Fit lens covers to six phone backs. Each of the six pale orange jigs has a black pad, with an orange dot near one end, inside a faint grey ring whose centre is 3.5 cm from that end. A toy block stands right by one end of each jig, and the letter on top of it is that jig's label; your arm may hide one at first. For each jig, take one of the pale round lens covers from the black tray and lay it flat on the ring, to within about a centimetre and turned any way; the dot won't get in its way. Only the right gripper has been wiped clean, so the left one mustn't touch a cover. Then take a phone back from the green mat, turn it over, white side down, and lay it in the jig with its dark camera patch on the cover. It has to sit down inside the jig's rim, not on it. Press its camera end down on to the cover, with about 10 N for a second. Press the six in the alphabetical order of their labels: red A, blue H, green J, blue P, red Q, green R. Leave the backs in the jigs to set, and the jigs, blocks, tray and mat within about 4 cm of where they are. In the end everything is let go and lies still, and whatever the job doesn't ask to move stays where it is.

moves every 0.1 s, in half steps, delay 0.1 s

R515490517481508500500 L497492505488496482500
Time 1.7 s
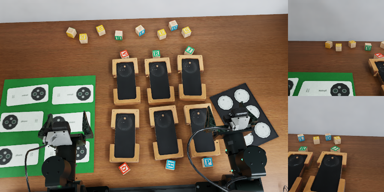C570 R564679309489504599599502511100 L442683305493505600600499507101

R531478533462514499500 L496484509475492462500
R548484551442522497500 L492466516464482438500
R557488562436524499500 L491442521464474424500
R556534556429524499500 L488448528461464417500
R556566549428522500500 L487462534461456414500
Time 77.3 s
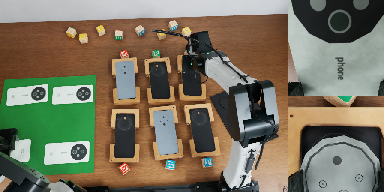C570 R551720366499589545600501499053 L392712280501600499493501600073

R498486506
R499488504
R499490502
R499490502
R499490502
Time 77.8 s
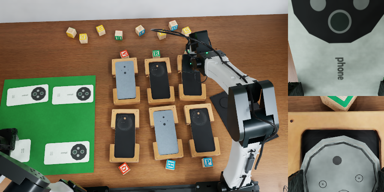C570 R551719367501589546600501497053 L392712280501600500493501600073

R499490502
R499490502
R499490502
R499490502
R499492502
R499494502
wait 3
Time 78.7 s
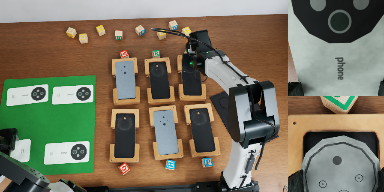C570 R551718367501589546600501497053 L392712280501600500494501600073

R499516497496498499490
R502530494494500498490
R500536493491500499490
R501542491489500498490
R501542491489500498490 L505494529511500502490
R501542491489500498490 L507484558519500503490
R501542491489500498490 L516470602536502504490
R501542491489500498490 L521456639549502506490
R501534491491500499514 L537448654558502503490
R502520494496500499508 L552442654560500496490
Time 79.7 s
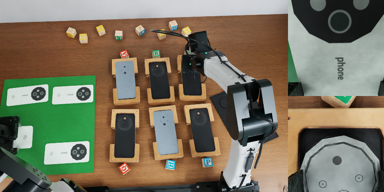C570 R551722367501590544600500497055 L393709295499599515498485599073

R501478503506500502500 L569440649562504490490
R499444509512500503500 L583444646560506485490
R496414509513500506500 L601450634559510479490
R493384510513502509500 L621462618555514472490
R468364522523512534500 L641472595549520463490
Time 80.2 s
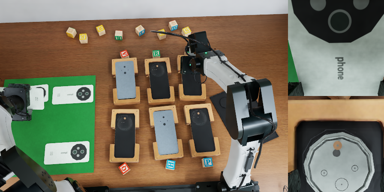C570 R551720365501591542600500497061 L404700327502584554505446584073

R449362531531522559500 L649474582544524459490
R432380522526528580500 L662472564541530455490
R427396512521530591500 L668472551537534455490
R423422492510524598500 L676476528532540452490
R424446474500520601500 L679476513528544451490
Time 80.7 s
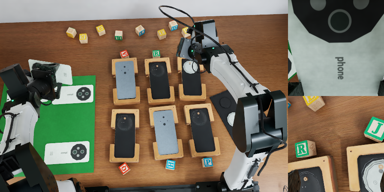C570 R540699373477576560592537488061 L430694347528558576507420559073

R427462459492512603500 L681480491520550451490
R433466449486506604500 L680484475515554452490
R437460432480496602500 L674486454509556453490
R442452421474490600500 L670488440503560456490
R447438403466480598506 L661482420498562460490
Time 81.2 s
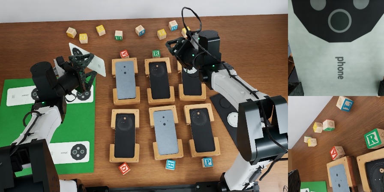C570 R526693369441548565552584484061 L463684349564528572502406535073

R452428391464472594506 L653476410498564463490
R464432395464468577526 L644476394495566468490
R473446403466468559523 L637480387493566471490
R473460415472470542521 L618494405490554479490
R467468423478472529511 L601504428487542484490
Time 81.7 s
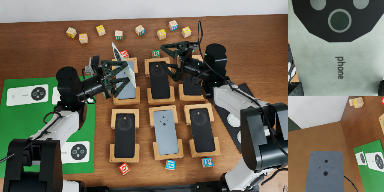C570 R517683356417522551510596475088 L490675337589508545496403525073

R475476443486480517506 L560516453484526492490
R486480460493488510500 L530518469483514496490
R495482471498492506500 L512514479489506498490
R499484476502494504500 L509514482491506499490
R501484477503496502500 L509514482493506500490
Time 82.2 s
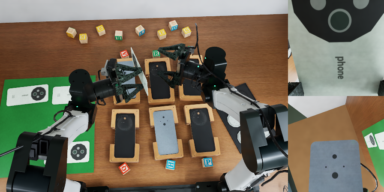C570 R514681349410516541502594466099 L501674330595504530495404528073

R503484478503496502500 L509514482493506500490
R501486484 L508514484494504498490
R501492491 L506510487
R501500496 L502506494
hold
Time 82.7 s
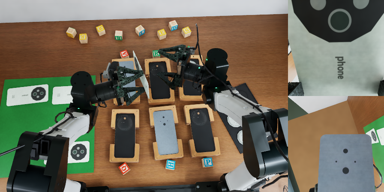C570 R514679347409515539501594467099 L502675328596504528495405532073

hold
hold
hold
R477498485502492501500
R452496468501484503500
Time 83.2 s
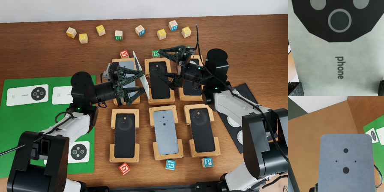C570 R513679346409515539501595467099 L502676328596504527495405532073

R432496455499476502500
R425496450498474503500
R443496460499478502500
R455498470499484502500
R476500486498492499500
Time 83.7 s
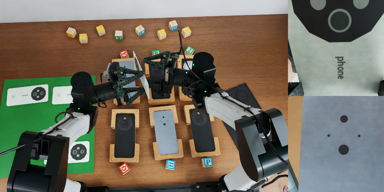C570 R501678338404513525504595468099 L502676328596504527495405532073

R486502496
R494500501
R495498504
R495498504
R495498504
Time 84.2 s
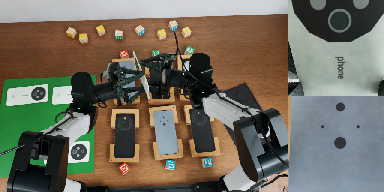C570 R499678336404513523505595468099 L502676328596504527495405532073

R495496504
R497494505
R497494505
R498496506
R499498504
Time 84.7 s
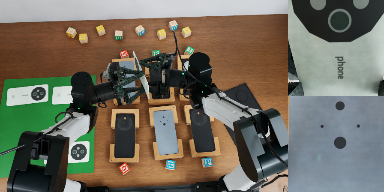C570 R499678336404514523506594467099 L502676328596504527495405532073

hold
hold
hold
hold
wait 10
R500504500499500502463
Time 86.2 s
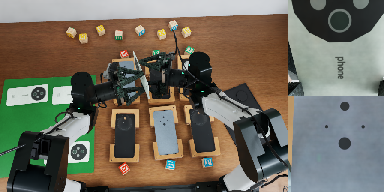C570 R499677336404513523506595468100 L502676328596504527495405532073

R500504500499500502463
R500504500499500502483
R500500500499500502491
R500502500499500502491
R500502500499500502491
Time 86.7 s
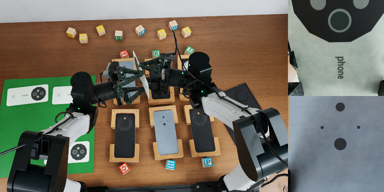C570 R499678336403513523505595468073 L502675328596503528494405530073

hold
hold
L501500498497500501528
L502500497497500501528
L501498498500502500517
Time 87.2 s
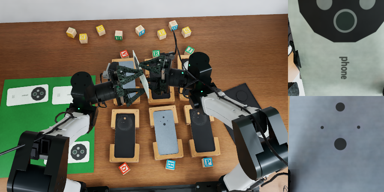C570 R498678337403512523505595469073 L502676328596504528495405532091

R502504497 L501494498
R502504497 L503494499
R502504497 L502494501
R523506515501508496490 L472496498502496501500
R544508534502516494490 L445496497501494503500
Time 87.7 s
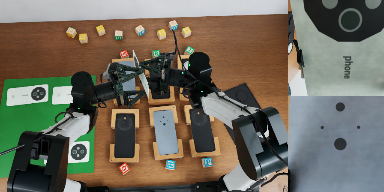C570 R498677337403512523504595468073 L502676328596504527495406533099

R560526561517530478490 L421510539488478507500
R568540581533540462490 L414514582484464513500
R570546587545540443490 L417524615480452520500
R573544589552536432490 L413524639484446528500
R581536585556528422490 L397546638477440535500
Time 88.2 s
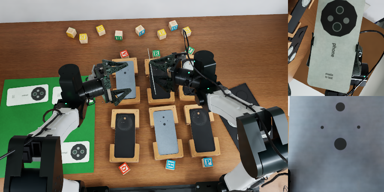C570 R508688344412528538515593466073 L490682335591516538494414551099

R588532577555522414490 L384560632471440543500
R594522565548514409490 L362556610466440552500
R599512556543508406490 L347546598462442561500
R603498547537500404490 L330532565456448569500
R606488539532494404490 L319522541451456573500
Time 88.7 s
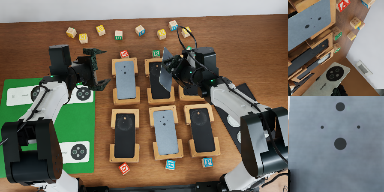C570 R526702353444562555562575477073 L467696354562559552491440580099

R607492527527486405490 L316526506449468574500
R609498520522482405490 L319534483446476575500
R609510510514476406490 L331550455444486571500
R610518504507474406490 L342560438441494567500
R578532513505476424490 L367574441449500555491
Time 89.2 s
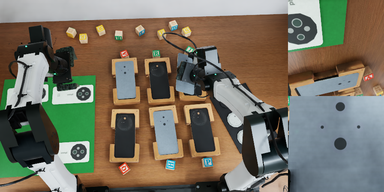C570 R544710352481582553595530488073 L438703348524594523492479597099

R543552521501482441490 L386584448457504546491
R512560525500488464490 L421586467472504532495
R493552524501492477490 L447582479483504522500
R488520521503494488490 L466558482488502514500
R492504516503496492490 L475538483492502509500
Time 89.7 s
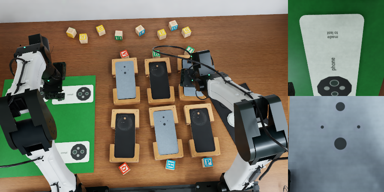C570 R551722354501586551600502496073 L424718340504600502495499600091

R496492517505498496490 L479520488493502507500
R496488517505498496490 L479514491496502507500
R496488517505496496490 L481514490496500507500
R495488516505496496490 L481514490494500506500
R494492513 L484512492495500504500
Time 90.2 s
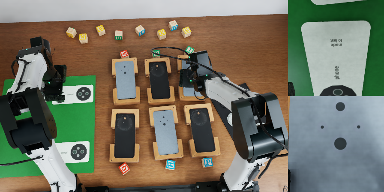C570 R551723354502586551600500496073 L423720340503600500496500600091

R496496509 L489508495
R499498504 L497504498
hold
hold
hold
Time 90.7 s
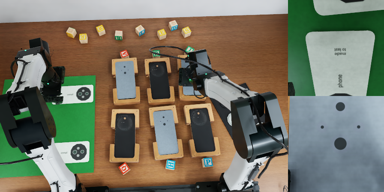C570 R550722356502585553600498498073 L421721339501600498496502600091

R502504504
R504510508503502499490
R506510506
R507510497
R507506497
R505506496
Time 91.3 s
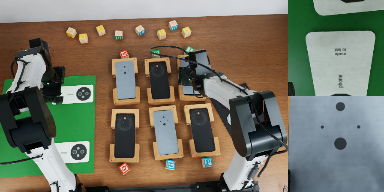C570 R550722357503584554600498498073 L421721338501600498496502600091

R505506496
R505506496
R505506496
R503506495
R503504495
R503504495
R503504495
R501504496
R501504496
R501504496
R501504496
R501504496
R501504496
R501502496
hold
hold
hold
hold
R502498501
R504498501500502500490
hold
hold
hold
hold
R502498501
R504500501
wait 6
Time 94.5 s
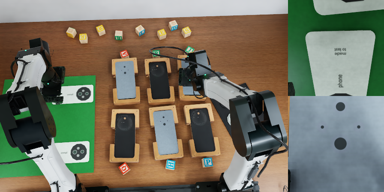C570 R551723357503584554600498497073 L421722339501600498496502600091

hold
hold
hold
R500498500500502500514
R500498500500502500507
hold
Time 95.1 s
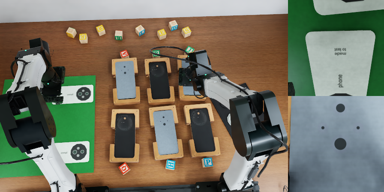C570 R551723357503584554600498497079 L421722339501600498496502600091

hold
hold
hold
hold
R491500499500498500500
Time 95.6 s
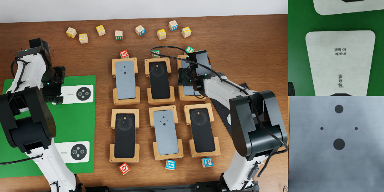C570 R551723357504584554600498496080 L421722339501600498496502600091

R482498498502494501500
R484498499
R488498499
R488500499
R488500499
R488498499
R489500498
R493500500
R496498499
R497498501
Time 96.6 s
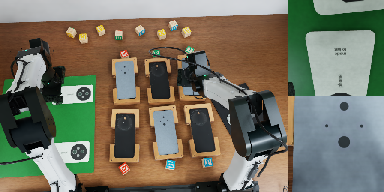C570 R550723356503584554600498497080 L421722339501600498496502600091

R497498501
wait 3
R493498500
R487498498500496500500
R488498499
R493498500
R493498500
R493498500
R493498500
R493498500
R493498500
R493498500
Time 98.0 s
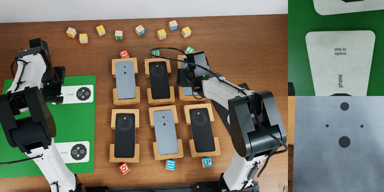C570 R550723356503584554600497498080 L421722339501600498496502600091

R493498500
R493498500
R493498500
R493498500
R493498500
R494498501
R494498501
R494498501
R494498501
R494498501
R494498501
R494498501
R494498501
R494498501
R494498501
R494498501
R494498501
R493466507508500503514
R493436514516500505514
R497438515517502504507
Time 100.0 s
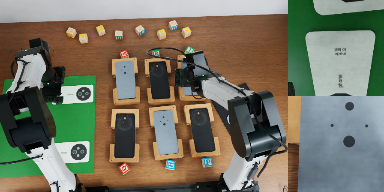C570 R548722356502584554600498499090 L421722339501600498496502600091

R506456516513504502500
R511480527507504500500
R515490539506506499500
R517492550506506499481
R525504553501506498481
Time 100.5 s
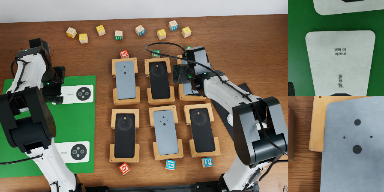C570 R546715357499582558600501501094 L421722339501600498496502600091

R545526544494510491468
R556536539489512488477
R561534543490514486467
R567532544493516486477
R568534535496518485475
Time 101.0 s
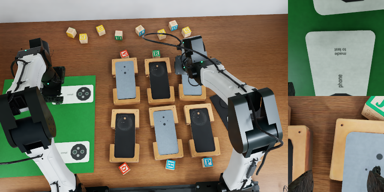C570 R541714366491582556600506507041 L421722339501600498496502600091

R567538523496516485486
R566536513496516485493
R567532511496516485500
R567528511498518484500
R566528513498518484500
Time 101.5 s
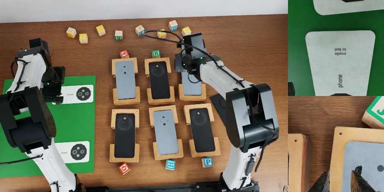C570 R541715369490583555600507507016 L421722339501600498496502600091

R567528511498518484500
R567528511498518484500
R558530507497516486500
R540528505497510486500
R523526501496506488500
R517524499497504491500
